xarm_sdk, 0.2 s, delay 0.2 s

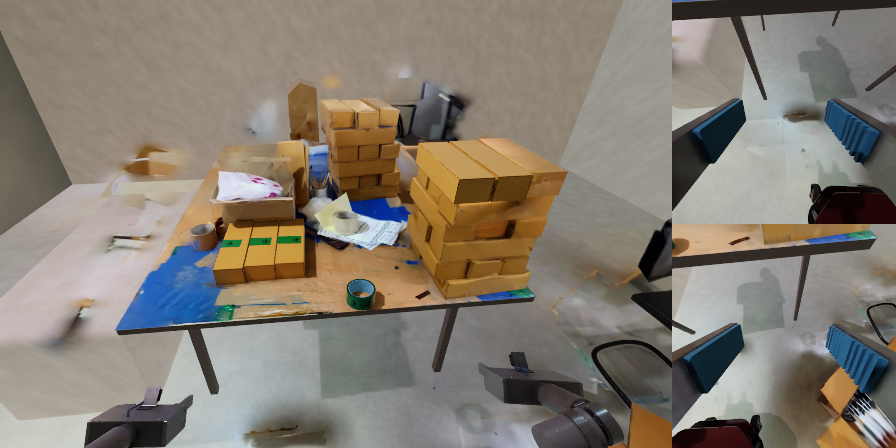R 510 -387 58, 73 -3 -68, -5 -100 -1, 74. L 465 379 2, 74 2 -67, 2 -100 -1, 74. Base. Head 0 32. Camera 53 -2 739, 85 0 -53, 0 -100 0
right.set_servo_cartesian([509.8, -387.4, 57.7, -179.2, -47.1, -3.4])
right.set_gripper_position(850)
left.set_servo_cartesian([464.6, 378.7, 2.0, -179.3, -47.6, 0.4])
left.set_gripper_position(850)
base.move(0.0, 0.0, 0.0)
head.move(0.0, 31.9)

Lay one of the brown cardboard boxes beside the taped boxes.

right.set_servo_cartesian([509.7, -387.7, 57.6, -179.2, -47.0, -3.4])
left.set_servo_cartesian([464.6, 378.6, 2.0, -179.3, -47.6, 0.4])
base.move(6.8, 16.8, 2.3)
